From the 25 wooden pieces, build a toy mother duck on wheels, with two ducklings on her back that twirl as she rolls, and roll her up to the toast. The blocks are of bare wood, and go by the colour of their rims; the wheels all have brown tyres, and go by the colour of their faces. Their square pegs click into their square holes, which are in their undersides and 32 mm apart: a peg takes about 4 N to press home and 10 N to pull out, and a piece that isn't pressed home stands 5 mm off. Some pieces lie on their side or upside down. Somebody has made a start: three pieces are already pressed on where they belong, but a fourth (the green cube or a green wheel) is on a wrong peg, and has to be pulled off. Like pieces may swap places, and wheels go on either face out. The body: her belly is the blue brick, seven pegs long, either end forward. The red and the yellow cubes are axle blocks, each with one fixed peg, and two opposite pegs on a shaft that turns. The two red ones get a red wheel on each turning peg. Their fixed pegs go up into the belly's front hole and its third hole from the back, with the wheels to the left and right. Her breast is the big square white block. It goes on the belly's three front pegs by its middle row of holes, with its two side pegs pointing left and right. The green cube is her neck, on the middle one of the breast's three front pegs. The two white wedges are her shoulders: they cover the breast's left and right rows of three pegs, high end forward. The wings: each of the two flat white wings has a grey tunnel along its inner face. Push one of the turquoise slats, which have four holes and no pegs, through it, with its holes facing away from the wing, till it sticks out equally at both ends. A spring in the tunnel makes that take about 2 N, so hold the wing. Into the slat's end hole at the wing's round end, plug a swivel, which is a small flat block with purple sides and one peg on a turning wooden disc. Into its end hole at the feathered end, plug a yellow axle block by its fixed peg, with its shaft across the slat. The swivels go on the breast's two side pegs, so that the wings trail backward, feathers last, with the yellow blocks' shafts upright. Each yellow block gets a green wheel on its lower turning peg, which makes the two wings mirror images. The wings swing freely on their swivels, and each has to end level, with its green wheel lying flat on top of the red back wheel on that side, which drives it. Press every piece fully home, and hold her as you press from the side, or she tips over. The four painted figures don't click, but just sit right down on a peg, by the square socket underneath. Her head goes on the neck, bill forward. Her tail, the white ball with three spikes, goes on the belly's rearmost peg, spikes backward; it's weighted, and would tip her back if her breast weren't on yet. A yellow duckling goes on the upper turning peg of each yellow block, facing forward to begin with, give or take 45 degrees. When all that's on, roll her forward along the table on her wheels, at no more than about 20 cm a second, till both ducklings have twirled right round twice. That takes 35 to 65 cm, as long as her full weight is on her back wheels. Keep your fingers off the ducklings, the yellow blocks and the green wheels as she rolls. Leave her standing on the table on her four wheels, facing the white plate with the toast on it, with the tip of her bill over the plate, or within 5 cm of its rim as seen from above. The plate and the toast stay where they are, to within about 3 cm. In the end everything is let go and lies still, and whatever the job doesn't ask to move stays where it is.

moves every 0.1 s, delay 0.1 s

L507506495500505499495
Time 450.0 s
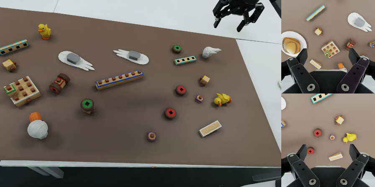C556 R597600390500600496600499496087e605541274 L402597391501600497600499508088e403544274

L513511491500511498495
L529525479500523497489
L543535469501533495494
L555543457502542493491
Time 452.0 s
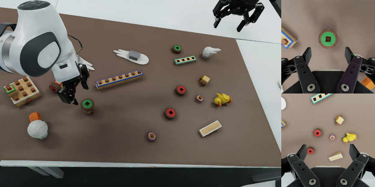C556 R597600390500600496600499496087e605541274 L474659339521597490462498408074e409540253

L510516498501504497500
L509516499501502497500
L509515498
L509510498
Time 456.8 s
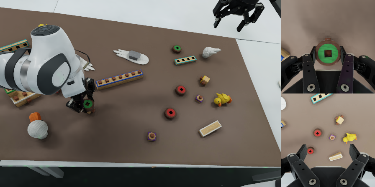C556 R597600390500600496600499496087e605541274 L478672337524597490459501409052e413541261

hold
hold
hold
hold
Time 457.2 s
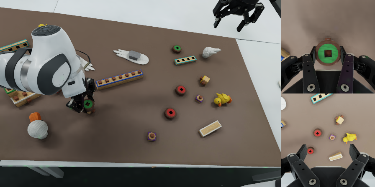C556 R597600390500600496600499496087e605541274 L479672337523597490459501409052e413541261

hold
R491503498499496502486 L499497501
R482506496498492504486 L499494501
R461513491496481509473 L502483505497497498490
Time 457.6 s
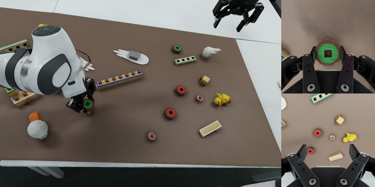C556 R596600390500600496600500498074e605541275 L479672337523597490459501409052e413541261

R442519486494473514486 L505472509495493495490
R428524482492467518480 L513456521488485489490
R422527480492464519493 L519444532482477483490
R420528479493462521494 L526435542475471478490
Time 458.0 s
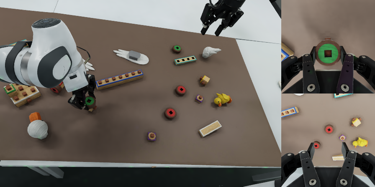C556 R577606386488599488595515528053e603542276 L481664341529594485470495405052e413542262

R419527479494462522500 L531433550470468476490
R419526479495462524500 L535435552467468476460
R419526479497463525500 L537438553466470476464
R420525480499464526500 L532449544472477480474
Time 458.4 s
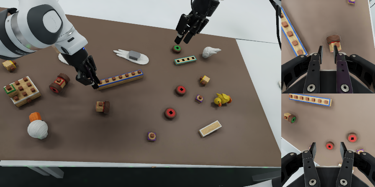C556 R552614379474593475571536560053e600543281 L489647354554579473499468405011e413543270

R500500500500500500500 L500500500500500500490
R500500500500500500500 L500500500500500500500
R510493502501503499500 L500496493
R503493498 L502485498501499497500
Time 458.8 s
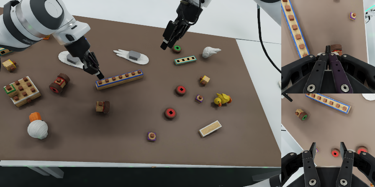C556 R546618378471591471563541566053e599545284 L490649357556577469504460408000e414546277

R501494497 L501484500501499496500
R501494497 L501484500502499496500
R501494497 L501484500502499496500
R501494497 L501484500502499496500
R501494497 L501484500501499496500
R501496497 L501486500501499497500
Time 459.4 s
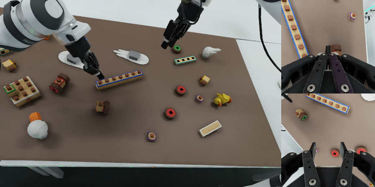C556 R546617378471591472563540567053e599544283 L490647358557577470504461408000e414545276

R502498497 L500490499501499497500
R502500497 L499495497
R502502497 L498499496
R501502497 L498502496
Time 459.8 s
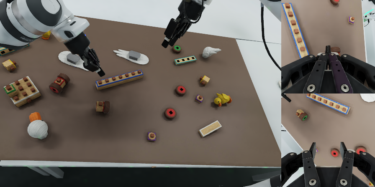C556 R546616378471592473562540567053e599544283 L491644358559576472505462408000e413545274

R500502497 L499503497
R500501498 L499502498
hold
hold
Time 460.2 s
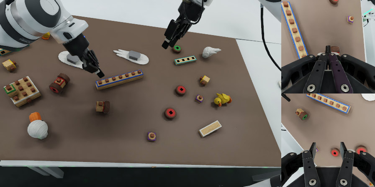C556 R546617378471591472562541567053e599544283 L490645357559575471504461408000e413545274

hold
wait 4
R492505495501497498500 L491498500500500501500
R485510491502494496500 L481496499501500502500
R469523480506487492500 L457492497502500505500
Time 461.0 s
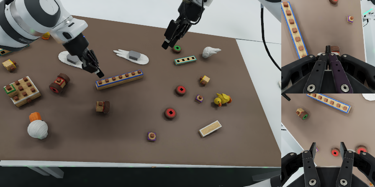C556 R545617376471591471561541568053e598544282 L489644357560575471504461408000e412544273

R456534472510481488500 L437488494503501508500
R445544465514476484500 L418486490505501511500
R439548461516474483500 L408484488506501512500
R439549461516473482500 L405484487506501513500
